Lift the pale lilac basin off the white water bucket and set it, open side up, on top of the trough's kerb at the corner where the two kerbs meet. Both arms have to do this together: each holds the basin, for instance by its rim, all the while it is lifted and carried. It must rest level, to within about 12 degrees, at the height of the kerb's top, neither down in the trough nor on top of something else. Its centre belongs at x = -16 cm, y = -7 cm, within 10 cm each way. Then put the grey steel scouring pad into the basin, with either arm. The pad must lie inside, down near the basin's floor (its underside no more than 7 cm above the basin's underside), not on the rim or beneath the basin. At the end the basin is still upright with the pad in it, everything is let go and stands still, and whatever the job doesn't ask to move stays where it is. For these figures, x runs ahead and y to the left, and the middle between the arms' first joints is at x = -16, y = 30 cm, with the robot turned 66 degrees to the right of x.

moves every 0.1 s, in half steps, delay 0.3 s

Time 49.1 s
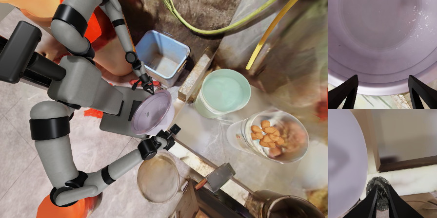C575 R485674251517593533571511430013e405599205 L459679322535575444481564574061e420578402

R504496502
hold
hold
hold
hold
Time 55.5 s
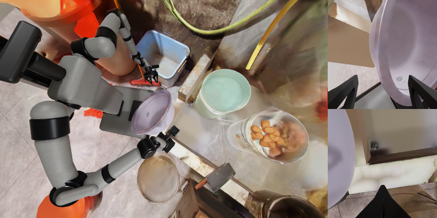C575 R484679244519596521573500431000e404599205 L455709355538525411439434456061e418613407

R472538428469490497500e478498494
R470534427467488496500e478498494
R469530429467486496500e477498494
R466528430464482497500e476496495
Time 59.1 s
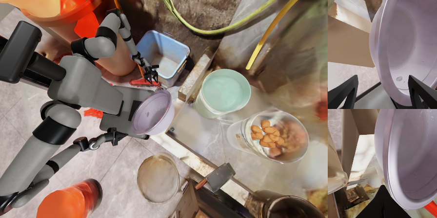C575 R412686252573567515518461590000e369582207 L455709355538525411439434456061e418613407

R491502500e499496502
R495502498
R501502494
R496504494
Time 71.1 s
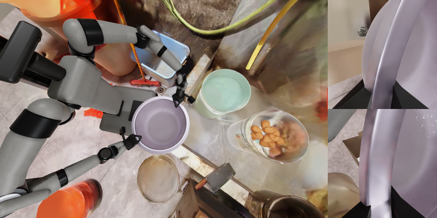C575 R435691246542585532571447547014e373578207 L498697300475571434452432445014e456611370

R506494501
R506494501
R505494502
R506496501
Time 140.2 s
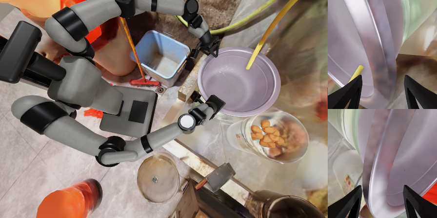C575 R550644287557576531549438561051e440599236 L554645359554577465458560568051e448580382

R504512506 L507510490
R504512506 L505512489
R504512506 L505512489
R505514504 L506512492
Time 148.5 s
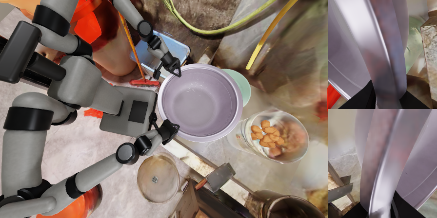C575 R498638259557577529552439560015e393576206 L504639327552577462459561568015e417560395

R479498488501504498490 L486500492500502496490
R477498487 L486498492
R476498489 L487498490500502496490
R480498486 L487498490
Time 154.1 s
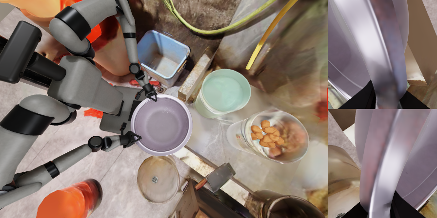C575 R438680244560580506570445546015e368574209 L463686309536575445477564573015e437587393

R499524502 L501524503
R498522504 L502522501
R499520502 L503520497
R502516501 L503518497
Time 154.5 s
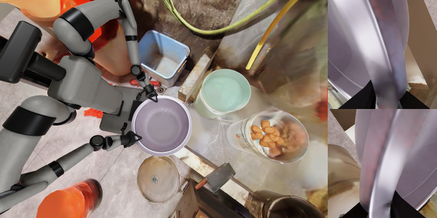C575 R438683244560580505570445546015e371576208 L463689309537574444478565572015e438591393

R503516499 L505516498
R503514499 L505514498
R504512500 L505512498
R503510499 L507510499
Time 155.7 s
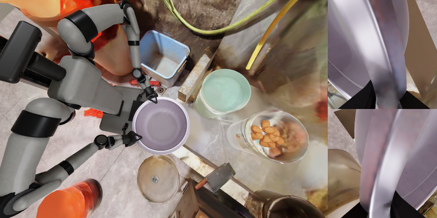C575 R436691245559581505570446546015e377582206 L461697309535575444478565573015e440597392

R503510503 L507512499
R503508503 L505510498
R503506503 L504508500e498512504
R503506503 L504508500e497512503
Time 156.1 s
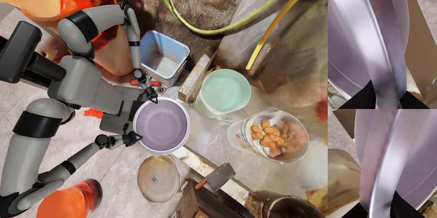C575 R436692245560580505570445545015e378584206 L462698309536574443478565572015e440597392

R503506503 L504508500
R503504503 L504508500
R503504503 L504508500
R503504503 L504508500
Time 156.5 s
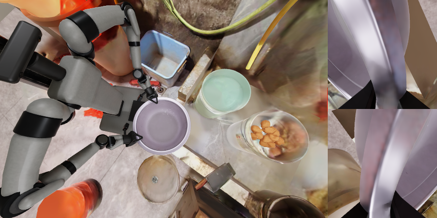C575 R437692245560580504570445546015e378584206 L462698308536574443479566572015e440598392

R501506503 L504508500
R501506503 L504508500
R503504503 L504508500
R503504503 L504506500
R503504503 L504506500
R503504503 L504508500
R503504503500500500535 L504508500501500498534
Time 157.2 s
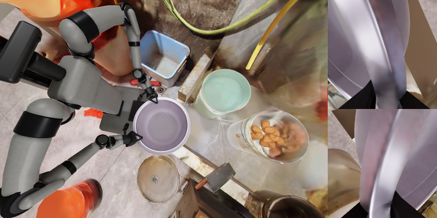C575 R437692244560580505570444545015e378584205 L462698308536574443479566572015e440598392

R503504503500500500535 L504506500501500498534
R501504503500500500528 L505508502500500500527
R492504494499502502507 L507508508501498498507
R494504495 L506504507
R495502496
R495502496
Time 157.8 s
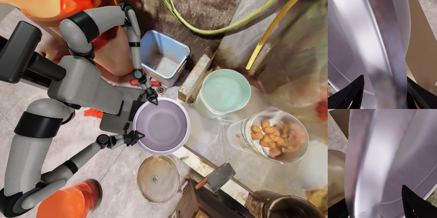C575 R438692246561579506568444546048e379585205 L462699308536574442480566572047e440599392

R493490497500500500515 L497492507500500500515
R486480496500500500515 L494484513500500500515
R483474494500500500508 L493476515500500500509
R488470497 L492476518
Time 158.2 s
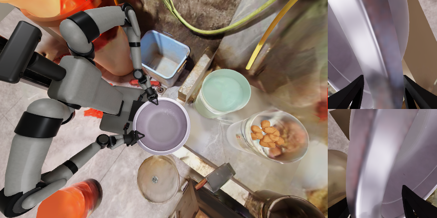C575 R437693245561579505569444546051e378584205 L462699308536574443480566572050e440599392

R488470497 L490476517
R486470496 L492476518
R486470496 L491476516
R493482497 L495482511
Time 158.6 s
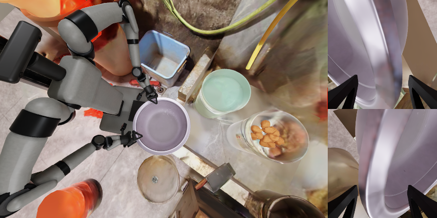C575 R434688244561579505569444546062e374580207 L461695311536574443480566573061e438595394

R496482494 L495484506
R496474494 L495480506e479488517
R494468493 L494478508e474486519
R495470491 L496480514
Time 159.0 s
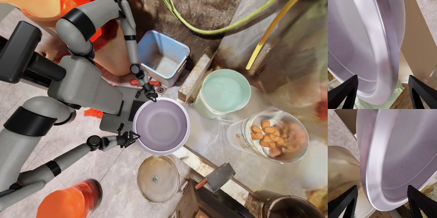C575 R432684244561579505569444546062e368575209 L460692313536574443480566573061e435591396

R495470491 L493482510
R495468491 L494480508
R494468493 L496480509
R496480494e482480516 L496488509
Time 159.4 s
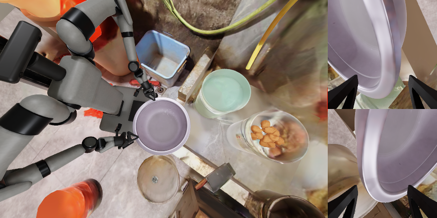C575 R431678243561579506569444546062e361570213 L459688314536573442480567572061e431589398

R501484494e491484511 L498490504
R495488498 L497490501
R493486497 L497490501
R502482495 L497492501
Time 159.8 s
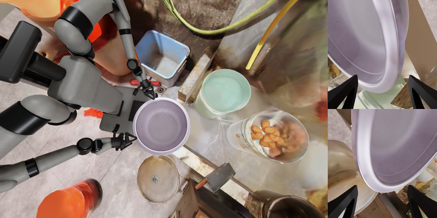C575 R431673241562579505568444547062e355566217 L458685315537573442480567572061e429586399

R502484495 L499492502
R505484494 L497492501e487498509
R504486495 L497494503e487498509
R504486495 L497496503
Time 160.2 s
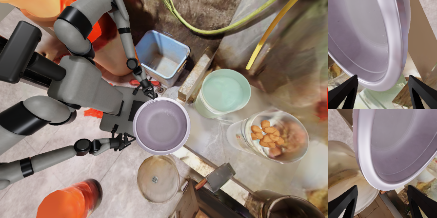C575 R430671241561579506569444546062e352563220 L459683315537573442481567572061e428585400

R503488497 L497496501
R503488497 L498494499
R503488497 L497494501
R503488497e478500514 L497494501
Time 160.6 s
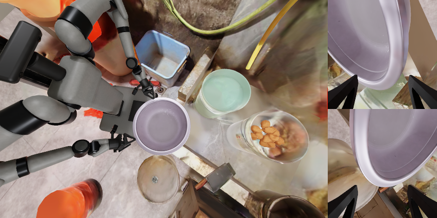C575 R430669240561579506569444546062e350562222 L458682315536573443480566572061e427584401

R502488496e475502515 L499494502
R502488496 L499494502
R500492491 L499494502
R500490491 L500492500
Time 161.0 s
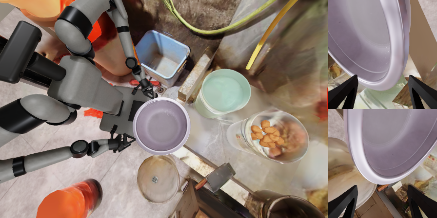C575 R431666240561579506568443546062e347562223 L458682315536573442480566572061e426584401

R501490494 L500492500
R501492494 L499494502
R502496496
hold
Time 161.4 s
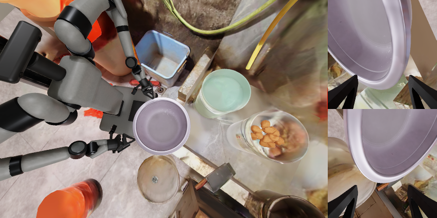C575 R431664239561579506569444546062e345561225 L458681315536573442480566572061e426583401

hold
hold
hold
hold
hold
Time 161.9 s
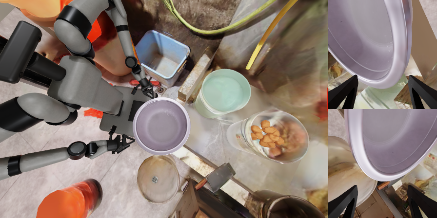C575 R431664238561579505569444546062e344561226 L458680315536573442480566572061e425583401

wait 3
R497504492498502504500e503500499
R495518467496506509500e511500490
R494536436493512516500e526504477
R490554403488516525500e540508466
R494558378486522531500e553512456
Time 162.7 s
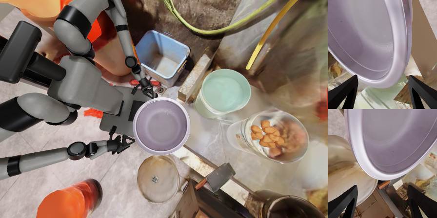C575 R431664237560580504570445546062e345561225 L458680315536573442480566572061e425583401

R503556363485528533500e562518451
R511556360488532532500e570526448
R524552361493538530500e576534449
R538544374496542527500e579542453
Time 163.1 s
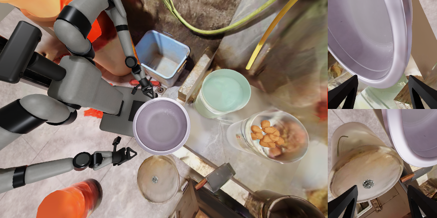C575 R431672216545589490584462539062e352563219 L458680315536573442480566572061e425583401

R546540396503544523500e577548456
R549540421511546520500e575554462
R551540442517546516500e571558469
R558536465521544512500e566558475
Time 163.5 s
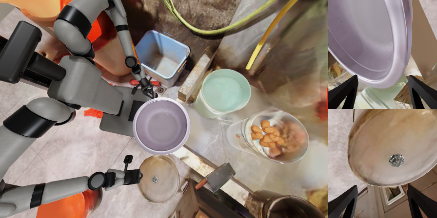C575 R438679187521595476597482513062e367569210 L458680315536573442480566572061e425583401

R559532485524542509500e559558481
R552530502528536506500e549554485
R534530511526530505500e537546491
R521528512520524505500e527534495
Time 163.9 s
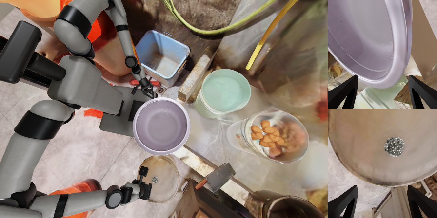C575 R450684175504599483597492479062e380579204 L458680315536573442480566572061e425583401

R511520509512514503500e517522497
R503512503505506502500e507512499
R498508499
R497508497
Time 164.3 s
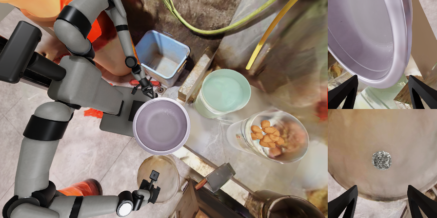C575 R458687176501600499592499460062e387586202 L458680315536573442480566572061e425583401

R496508498
R496508498
R498508499
R498504499
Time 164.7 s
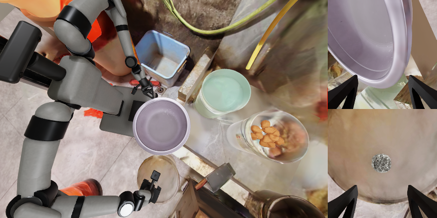C575 R458688176500600501591500459062e387587202 L458680315536573442480566572061e425583401

hold
hold
hold
R502528495e509520500
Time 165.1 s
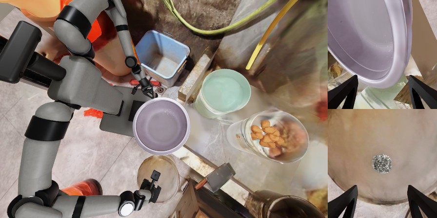C575 R458688176500600501591501459062e388588202 L458680315536573442480566572061e425583401

R504592486498500499500e529564498
R495652491e540602503
R483644512e532594506
R487576523505496502500e515548505
R505514509
R511498505
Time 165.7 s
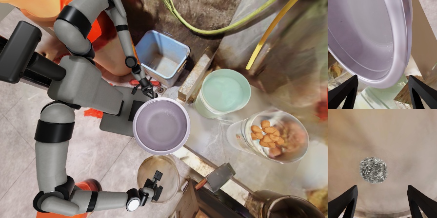C575 R458707172499600499590500457062e393599202 L458680315536573442480566572061e425583401

R509496504
R504498502
hold
R504498502
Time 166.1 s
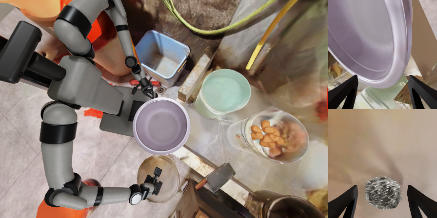C575 R457712174499600501591501458061e394604202 L458680315536573442480566572061e425583401

R504498502
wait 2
R502500501499500497460
R502500501499500497460
R500500500500500500467
R498500499500500500487
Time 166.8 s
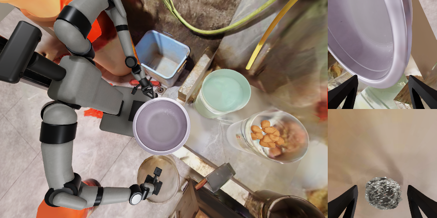C575 R457712174499600500591501458054e394604202 L458680315536573442480566572061e425583401

R498500499500500500488
R498500499500500500488
hold
hold
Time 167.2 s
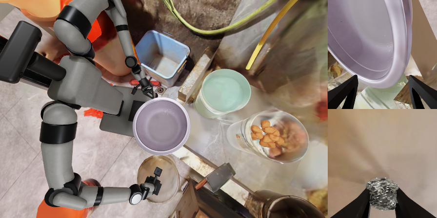C575 R457712174500600500591500458028e394604202 L458680315536573442480566572061e425583401

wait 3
R500488500500500500504
R499476502
R502480501
R504488495500502500490
R501498498
R498500499501502503504
hold
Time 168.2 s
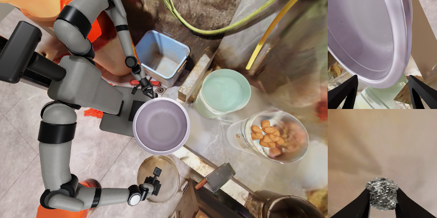C575 R457709174500600500591500459028e393602202 L458680315536573442480566572061e425583401

R511490509500500500490e502496501
R540462534501496498490e504480502
R573420571502488495504e507460503
R595382605503482493500e509442504
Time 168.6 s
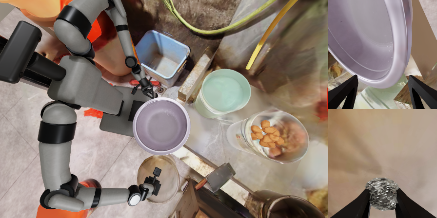C575 R457709174499600500591501459028e393601202 L458680315536573442480566572061e425583401

R597352630503478493490e506430507
R577336643502478495490e501424512
R546334653500476496504e495420515
R513346649496476498500e488422517
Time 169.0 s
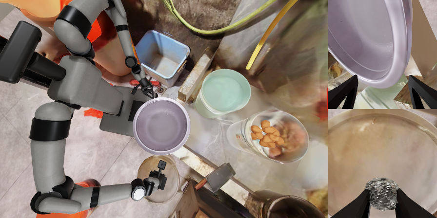C575 R470693191501600503594500467028e394593203 L458680315536573442480566572061e425583401

R486364637496478500490e485430519
R471388612495482502490e483440518
R467418582495486502504e484456515
R477452546497492503500e489474510
